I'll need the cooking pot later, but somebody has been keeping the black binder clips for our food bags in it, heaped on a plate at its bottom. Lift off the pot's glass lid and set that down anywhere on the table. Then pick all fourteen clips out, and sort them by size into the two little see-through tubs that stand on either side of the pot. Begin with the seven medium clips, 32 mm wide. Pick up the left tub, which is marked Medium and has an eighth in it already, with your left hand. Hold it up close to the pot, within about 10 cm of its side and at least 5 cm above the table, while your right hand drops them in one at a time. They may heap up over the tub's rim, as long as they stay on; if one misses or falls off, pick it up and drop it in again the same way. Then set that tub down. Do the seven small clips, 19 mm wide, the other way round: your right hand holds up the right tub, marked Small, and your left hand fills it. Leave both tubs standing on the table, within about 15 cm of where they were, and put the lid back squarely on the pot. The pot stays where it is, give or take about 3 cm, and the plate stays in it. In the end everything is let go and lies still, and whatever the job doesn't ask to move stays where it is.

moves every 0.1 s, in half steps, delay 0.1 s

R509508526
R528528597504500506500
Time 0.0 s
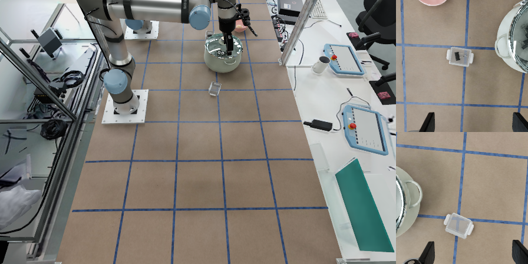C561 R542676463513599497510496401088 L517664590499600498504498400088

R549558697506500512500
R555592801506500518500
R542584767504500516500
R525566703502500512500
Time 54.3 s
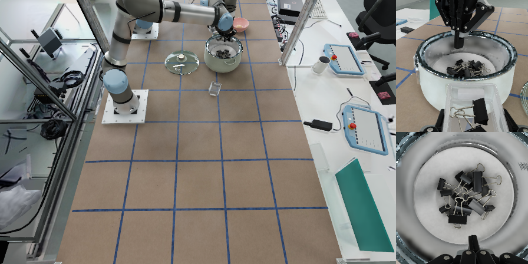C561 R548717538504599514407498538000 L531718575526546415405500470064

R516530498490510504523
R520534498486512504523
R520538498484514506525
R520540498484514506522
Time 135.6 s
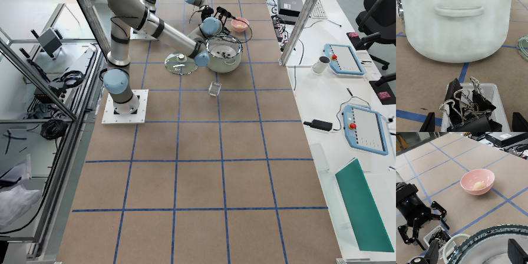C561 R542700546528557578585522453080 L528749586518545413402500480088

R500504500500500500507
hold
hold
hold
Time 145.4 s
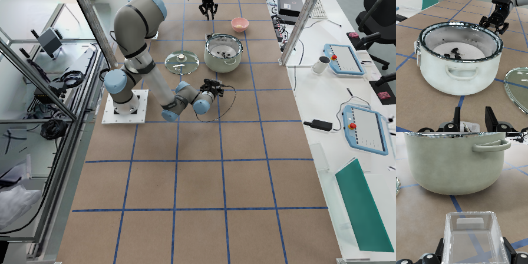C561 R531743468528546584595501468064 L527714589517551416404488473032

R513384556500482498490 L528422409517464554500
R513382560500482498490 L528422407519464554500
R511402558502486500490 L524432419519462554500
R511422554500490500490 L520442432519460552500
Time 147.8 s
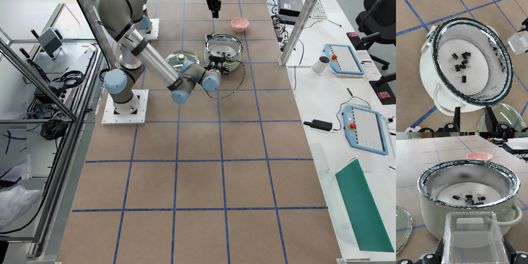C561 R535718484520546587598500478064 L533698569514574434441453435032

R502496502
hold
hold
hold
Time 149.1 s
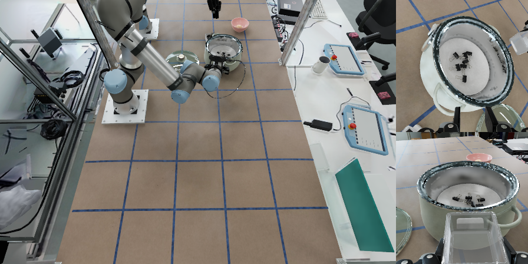C561 R535718484520546587598500478064 L534699568512575435444452433032

L511524472517476536500
L513526468521470540500
L515528462523466541500
L517530458527462543500
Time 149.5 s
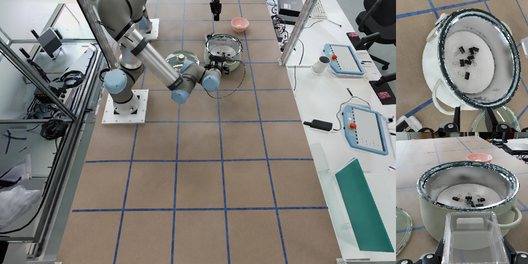C561 R535718484520546587598500478064 L535701565507581442457450425032

L519532454531458543500
L521532450533454541500
L523532447537450539500
L523530443539446535500
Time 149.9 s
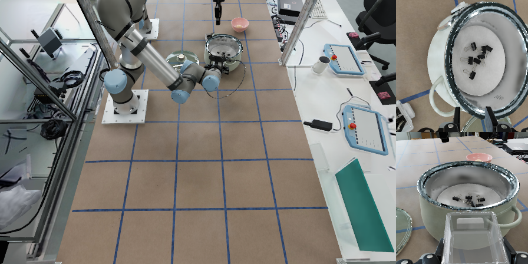C561 R535718484520546587598500478064 L538705559501588452479454414032

L523528441541444533500
L523526437541442527500
L523524435541442523500
L523522435538442519500
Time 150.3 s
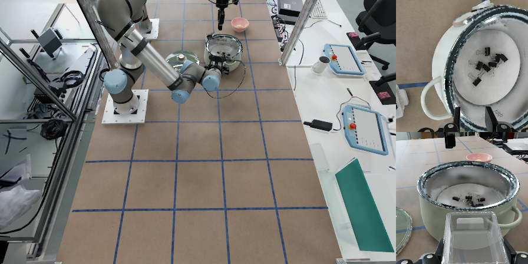C561 R535718484520546587598500478064 L540709552497595467506468406032

L521520436538444513500
L519518436536446509500
L519516438534448505500
L517514440532452503500
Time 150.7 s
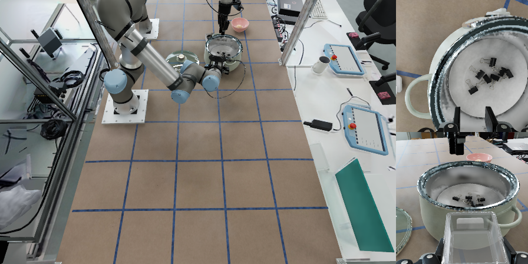C561 R535718484520546587598500478064 L543711545497598482530484406032

L515512444528456499500
L511508450524460499500
L509506456520466498500
L507504466516474498500
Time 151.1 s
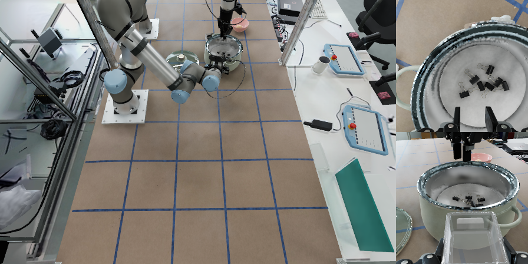C561 R535718484520546587598500478064 L545712538498600494547495412032

L505504474512480498500
L502504484508488498500
L502502490504492498500
L500502496
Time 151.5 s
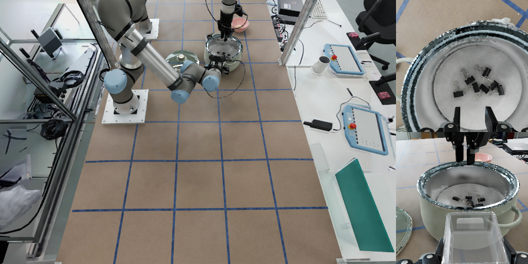C561 R535718484520546587598500478064 L546713535500600499555499416032

hold
hold
hold
hold
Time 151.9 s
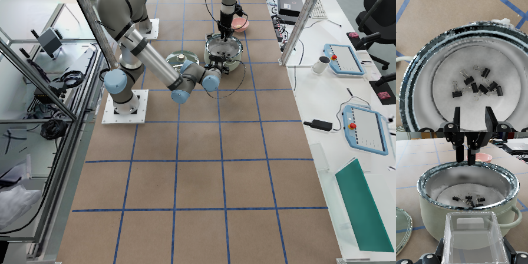C561 R535718484520546587598500478064 L546713534501600500556499417032

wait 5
L502510502500488500500
L504520502500476500500
L508530504500464500500
L510540506500458502500
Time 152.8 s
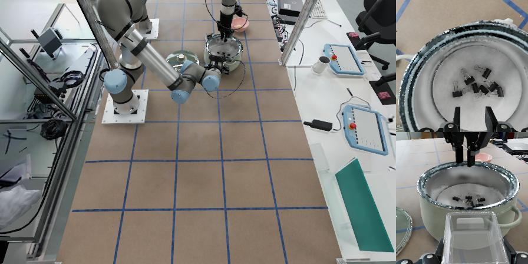C561 R535718484520546587598500478064 L546714534500600500559500419032

L510544508500454502500
L510546508500452502500
L510546508500450500500
L510546508500450500500
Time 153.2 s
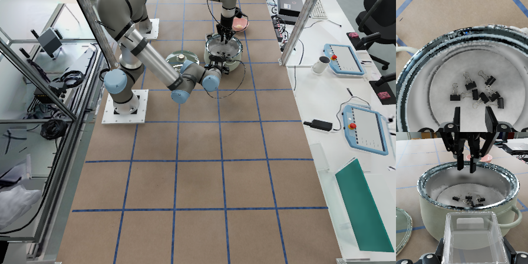C561 R535718484520546587598500478064 L547719535500600500573500431032

L510546508500448500500
L510546508500448500500
L510548508500454500500
L508548506500458500500
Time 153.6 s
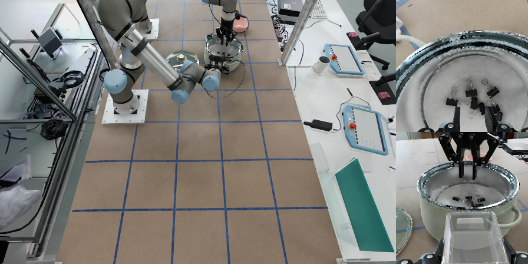C561 R535718484520546587598500478064 L548724536500600500585500448032

L506548506500468500500
L506548504500478500500
L504548504500486500500
L502548502500492500500
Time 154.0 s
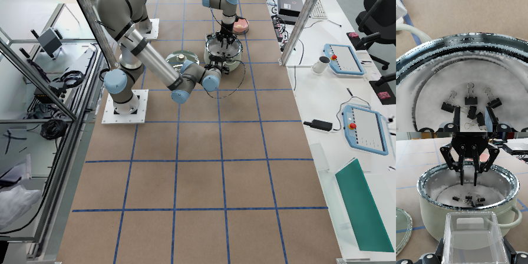C561 R535718484520546587598500478064 L549729536500600500592500461032

L502544502
L502540502
L502536500
L500534500
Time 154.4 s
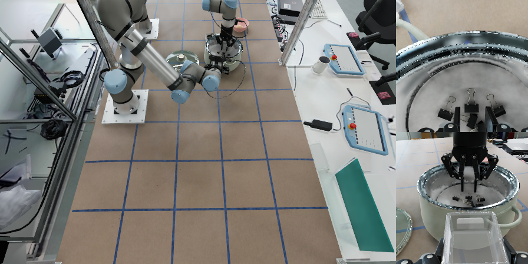C561 R535718484520546587598500478064 L549734537500600500593500463032

L500530500
L500528500
L500522500
L500518500
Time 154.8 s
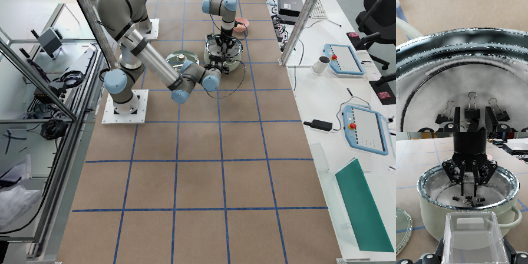C561 R535718484520546587598500478064 L549738537500600500593500463032

L500512500
L500508502
L500506502500500500468
L500504502500500500468
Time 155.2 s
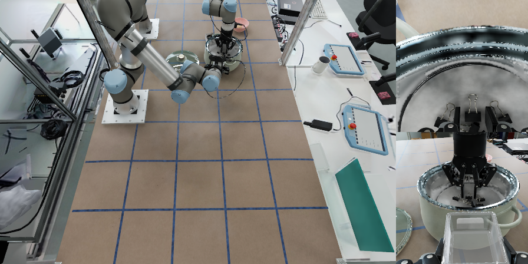C561 R535718484520546587598500478064 L549739537500600500593500463032

L502502500500500500468
hold
L502500500500500500482
L500500500500500500482
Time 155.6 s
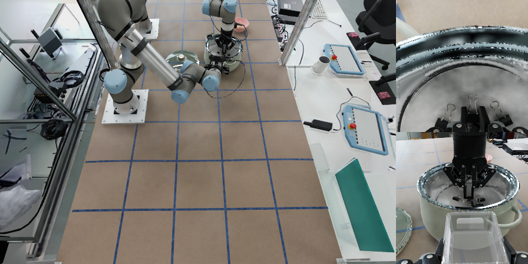C561 R535718484520546587598500478064 L549740537500600500593500463018

L500500500500500500482
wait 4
L500474500
L500448500
L496412484500508502490
L493380468500518500490
L483362440500534500490
L474354417500548498490
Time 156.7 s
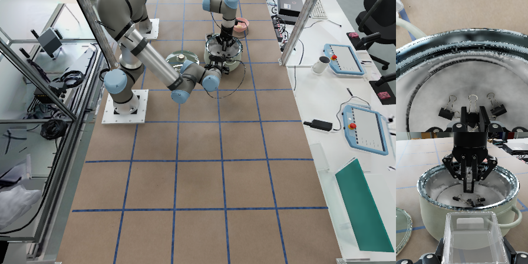C561 R535718484520546587598500478064 L548732535499600500592501461018

L468348401500558498490
L474382419500548498490
L472382415500552498490
L481414438500536498490
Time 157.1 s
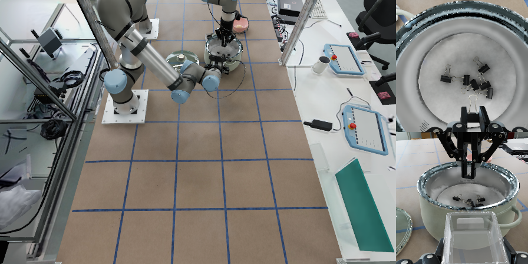C561 R535718484520546587598500478064 L545716525499600500582501443018

L485438456500526500490
L491458474500516500490
L496474486500508500490
L498484494
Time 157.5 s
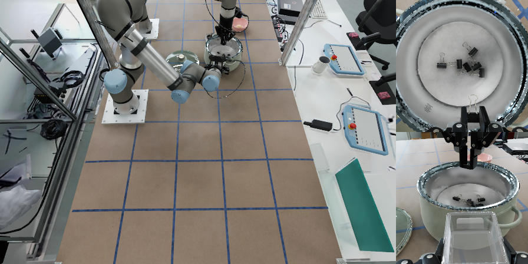C561 R535718484520546587598500478064 L543709520500600500574501433018

L498490496
L500494498
hold
hold
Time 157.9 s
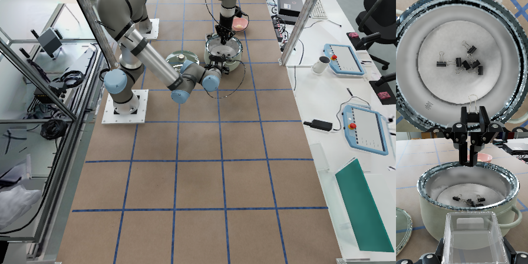C561 R535718484520546587598500478064 L543707519499600500573501432018

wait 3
L497504458
L481518362
L457534269
L457536289
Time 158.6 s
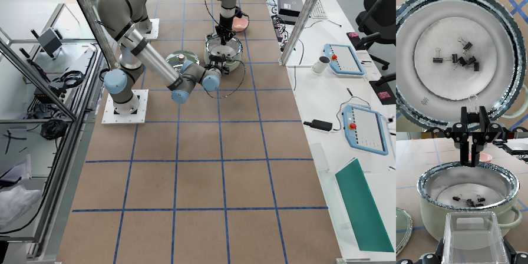C561 R535718484520546587598500478064 L543707513500600500573500432018

L447538293
L459530359
L472522411
L483516450
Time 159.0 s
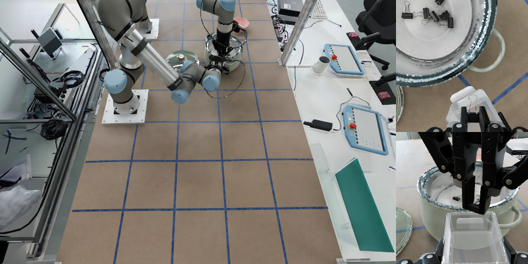C561 R535718484520546587598500478064 L538710489500600500573500432018

L491512476
L496508490
L500504500
L502502506
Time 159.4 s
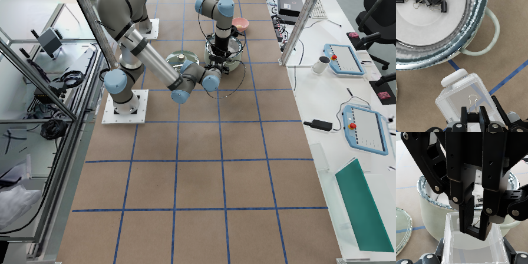C561 R535718484520546587598500478064 L536712483500600500573500432018

L502500510
L502498510
L502498510
L502496506
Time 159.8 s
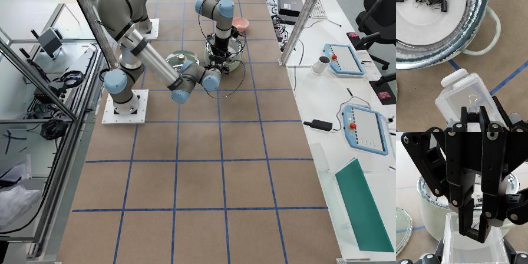C561 R535718484520546587598500478064 L536713484499600501573501432018

L502492504
L502494500
L500496498
hold
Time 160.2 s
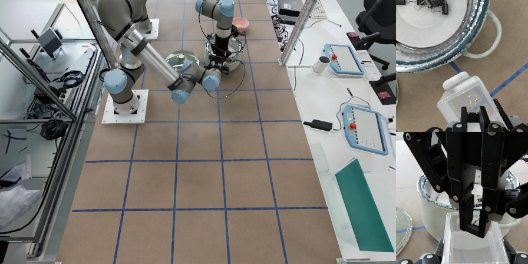C561 R535718484520546587598500478064 L536712485500600500573501432018

hold
hold
L500500498500500500514
L500498498500500500511
L500500498500500500511
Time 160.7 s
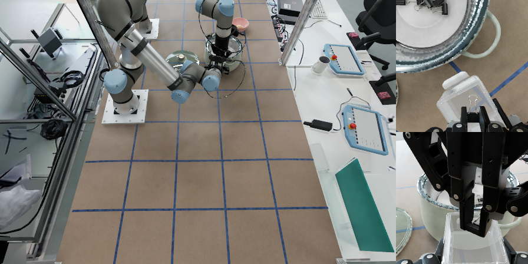C561 R535718484520546587598500478064 L536712484500600500573500432018

L500502500500500500511
hold
hold
hold
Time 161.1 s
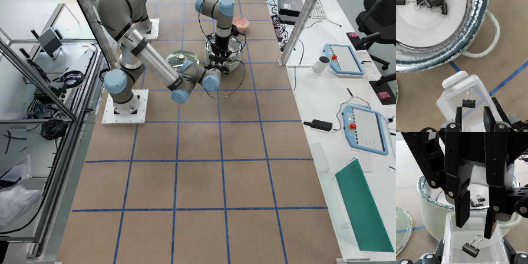C561 R535718484520546587598500478064 L536711484500600500573500432028

hold
L505502524
L516498580
L526496657
L525492731
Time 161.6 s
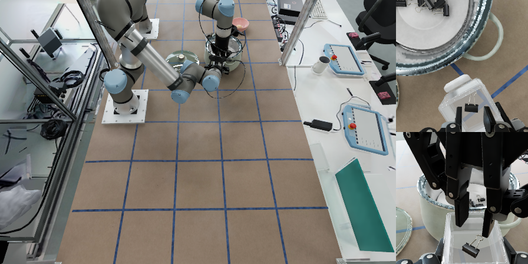C561 R535718484520546587598500478064 L537713487500600501573501432028

L519494702
L503500728
L487504722
L481506695
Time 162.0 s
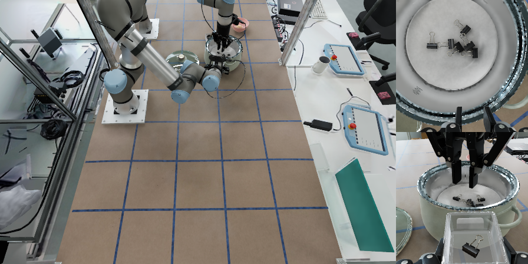C561 R535718484520546587598500478064 L539712513500600501573501432028

L481504640
L486502588
L491500546
L497498522
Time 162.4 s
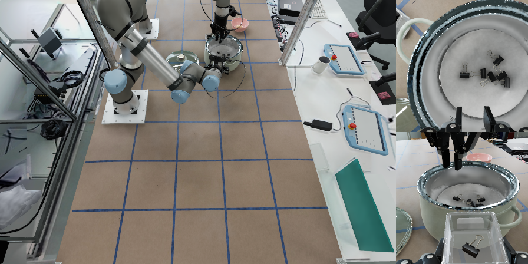C561 R535718484520546587598500478064 L537713532500600501573501432028

L498496510
L500494504
L500494502
L502496500
